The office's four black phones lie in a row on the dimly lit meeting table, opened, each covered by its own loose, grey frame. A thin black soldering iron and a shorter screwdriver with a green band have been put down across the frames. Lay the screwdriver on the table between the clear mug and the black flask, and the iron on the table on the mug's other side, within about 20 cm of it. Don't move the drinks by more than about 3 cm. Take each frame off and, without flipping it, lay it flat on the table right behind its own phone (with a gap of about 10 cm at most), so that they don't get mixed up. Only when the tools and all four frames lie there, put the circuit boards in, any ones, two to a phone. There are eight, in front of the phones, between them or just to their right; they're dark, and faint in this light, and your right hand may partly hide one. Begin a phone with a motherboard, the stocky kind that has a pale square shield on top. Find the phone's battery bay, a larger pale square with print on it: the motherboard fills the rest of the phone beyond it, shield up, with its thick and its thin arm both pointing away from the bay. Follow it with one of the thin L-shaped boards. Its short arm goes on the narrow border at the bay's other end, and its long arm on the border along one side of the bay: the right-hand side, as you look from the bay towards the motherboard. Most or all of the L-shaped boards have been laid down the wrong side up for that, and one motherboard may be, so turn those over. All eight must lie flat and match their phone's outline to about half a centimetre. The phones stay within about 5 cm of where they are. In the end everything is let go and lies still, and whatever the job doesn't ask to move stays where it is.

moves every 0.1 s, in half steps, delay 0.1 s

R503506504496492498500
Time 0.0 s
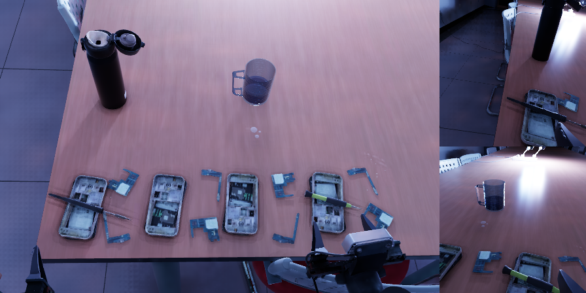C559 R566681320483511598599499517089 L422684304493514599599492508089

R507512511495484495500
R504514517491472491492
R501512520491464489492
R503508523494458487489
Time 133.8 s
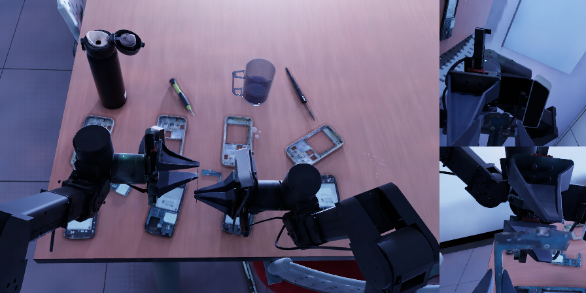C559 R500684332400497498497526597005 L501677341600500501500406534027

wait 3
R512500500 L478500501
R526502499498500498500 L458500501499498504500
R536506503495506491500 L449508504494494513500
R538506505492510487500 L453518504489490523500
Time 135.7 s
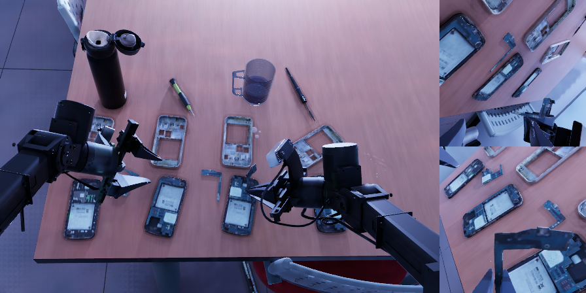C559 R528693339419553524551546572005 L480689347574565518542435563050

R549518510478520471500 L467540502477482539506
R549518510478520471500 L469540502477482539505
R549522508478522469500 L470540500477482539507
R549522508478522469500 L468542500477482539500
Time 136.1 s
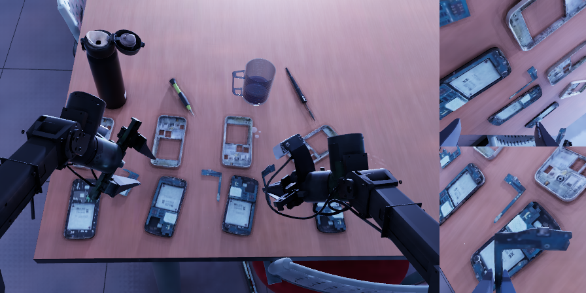C559 R537696341434570526569542559005 L475694349555582517548452574058

R549520510476522471500 L466540500477480541506
R549520510476524471500 L466540500477480541500
R549522508476524471500 L466538498477480541506
R549522508476524471500 L464538497475480541500
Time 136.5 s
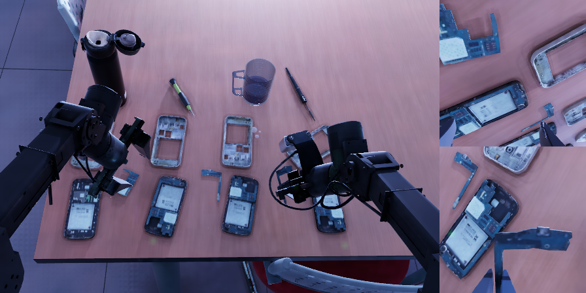C559 R545700344453585524583534543005 L470700351532594513549472582065

R549520510476524471500 L464538497477482539506
R549520508476524471500 L464536495477482539500
R551520509476524471500 L469530492480484534500
R552520507476524471500 L473524490482488528500
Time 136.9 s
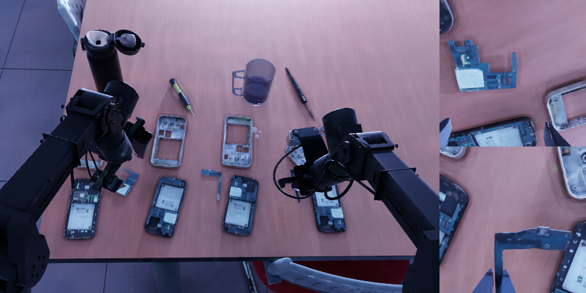C559 R554704347473595516594522527005 L466705353511599505544491589071

R548520506477522473500 L479516487488492519500
R544520506479520475500 L485510488491496511500
R528512500486514484500 L491506489493498507500
R523510497490510487500 L491508489495498505500
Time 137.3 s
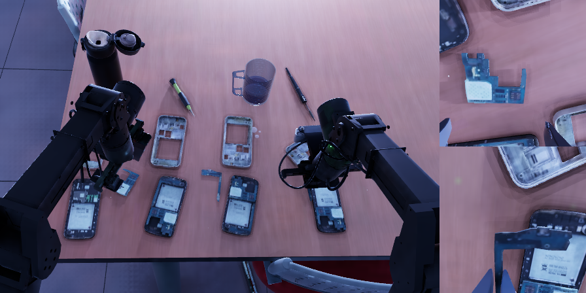C559 R562707349491599507599508514005 L464707353503600501542498591071

R518510500491510489500 L491508489495498505500
R520516503491510489500 L491506491495498505500
R518516500491508491500 L495500495
R512512498493506493500 L497502496
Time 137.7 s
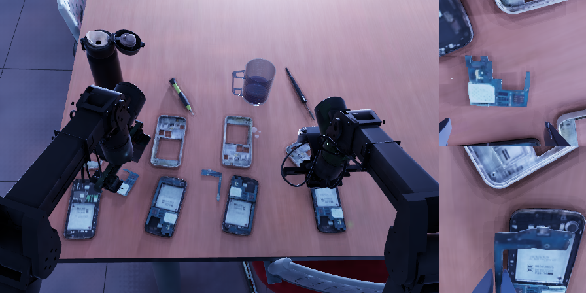C559 R565710350498600503600502508005 L463707353501600500541500591071

R508510497495504495500 L499504496
R504512497 L498504498
R504514497
R504516499
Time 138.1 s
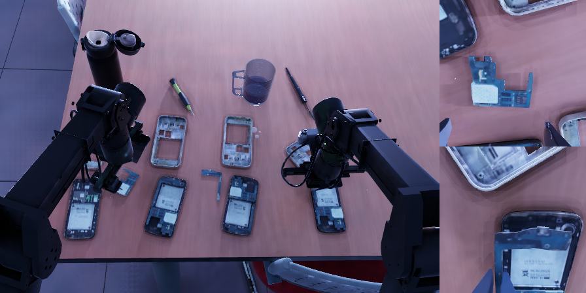C559 R566712350500600501600500507005 L463707352501600499541501591071

R504514499
R504508497
R504504497
R504502497
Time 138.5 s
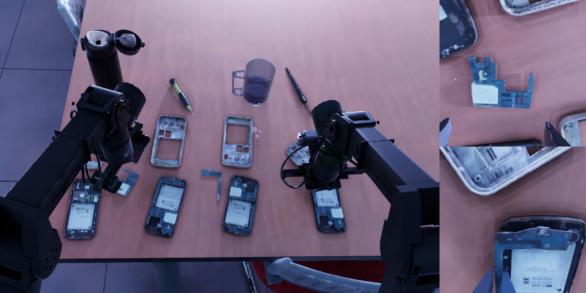C559 R566714350500600501600500507005 L463707352501600499541501591071

R504502497
R504502497
R502502496
hold
hold
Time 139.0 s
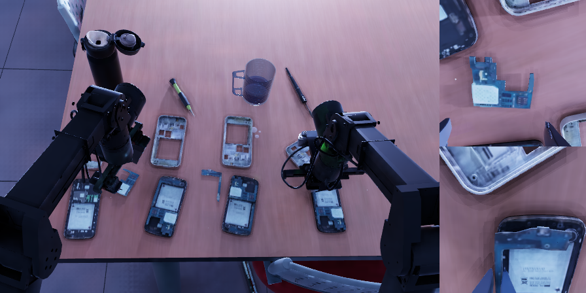C559 R566714350501600500600499506005 L463708352500600499541501591071

hold
R502504500
R502510500
R502510502
R501510504
R501506504
hold
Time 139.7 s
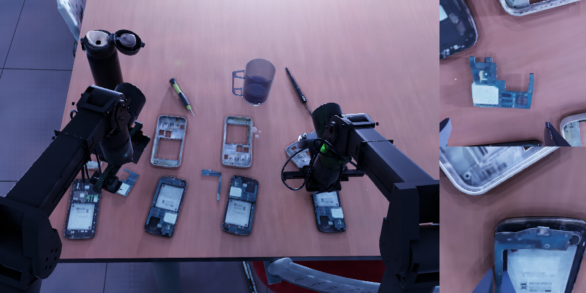C559 R566716349501600499600499506005 L463708352500600499541501591071

hold
hold
R500500502502498500514
R500500502502498500511
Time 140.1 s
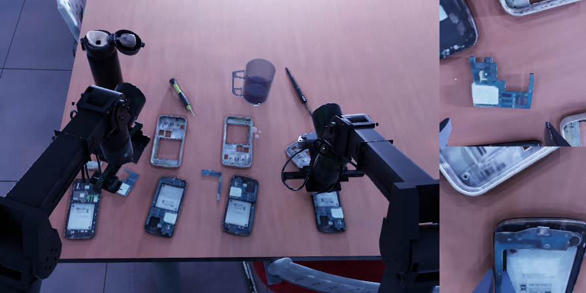C559 R566716349501600499600499506007 L463708352500600499541501591071

R500498502502498500507
hold
hold
hold
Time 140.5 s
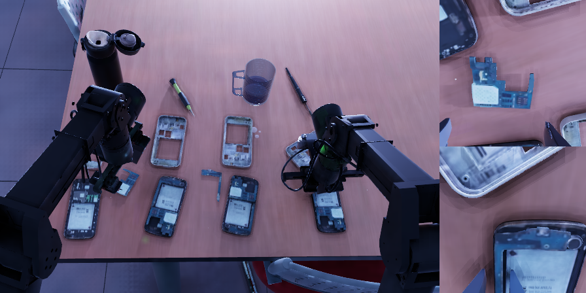C559 R566716349501600500600499506016 L463708352500600499541501591071

hold
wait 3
R500486500
R500474500
R486462500500502500500
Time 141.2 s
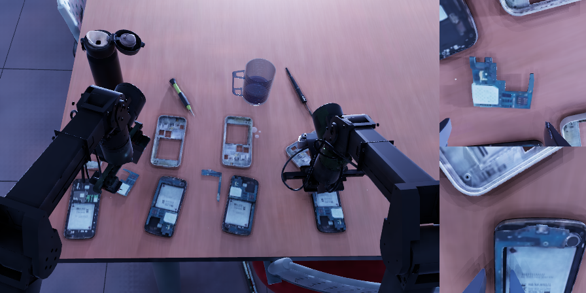C559 R566715349501600500600499507016 L463708352500600499541501591071

R474458501
R448472499498506500500
R430484499498508502500
R428494499498508502500
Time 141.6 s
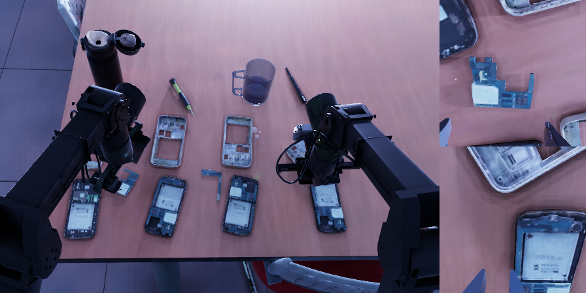C559 R560708350501600501600499506016 L463708352500600499541501591071

R430502499496510501500
R425504501496510501500
R421504500496510499500
R446502497498508500500
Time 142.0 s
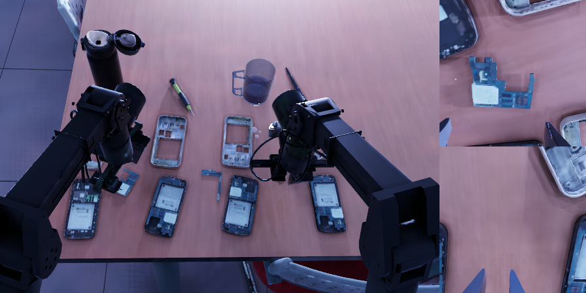C559 R546708351500600501600500502016 L463708352500600499541501591071

R448502497498508500500
R439502500498510500500
R423504502498510500500
R446504497496506499500
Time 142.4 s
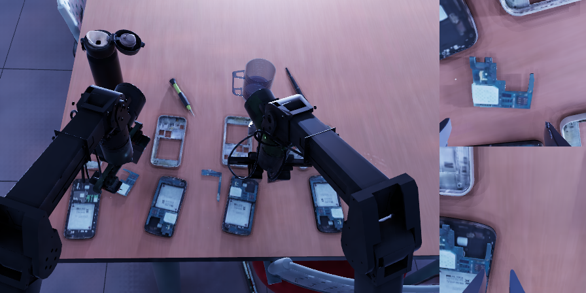C559 R535707351500600501600500499016 L463708352500600499541501591071

R452504498496508499506
R452504500496508499506
R446504499498508500500
R452504496498506500500
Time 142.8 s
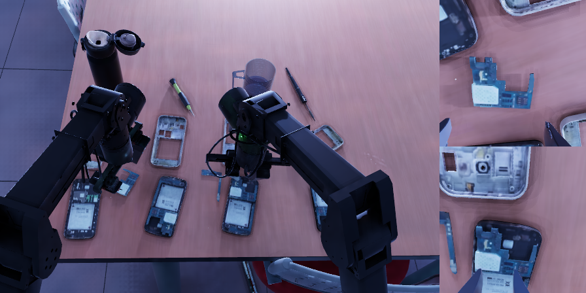C559 R525708352500600500600500496021 L463708352500600499541501591071

R468502498498506500500
R476504499
R478504497
R480504497
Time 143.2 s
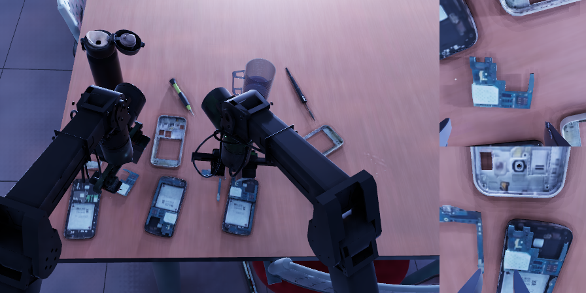C559 R518708352500600500600500494021 L463708352500600499541501591071

R482504498
R484504498498504500500
R484504498
R482504498
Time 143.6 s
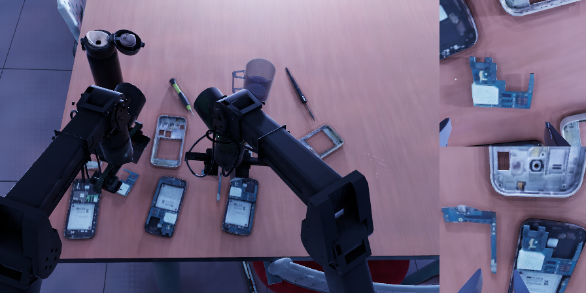C559 R515708352500600500600500493021 L463708352500600499541501591071

R486504496
R493504495
R498504498
R500504498
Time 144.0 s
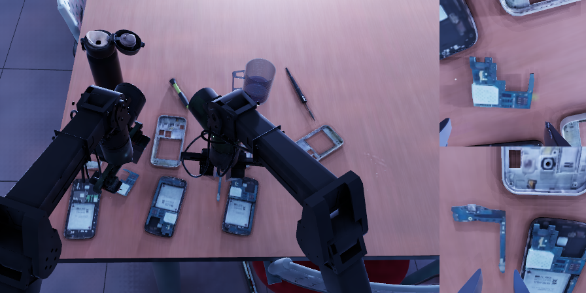C559 R513708352500600500600500493021 L463708352500600499541501591071

R500504498
R500504498
hold
hold
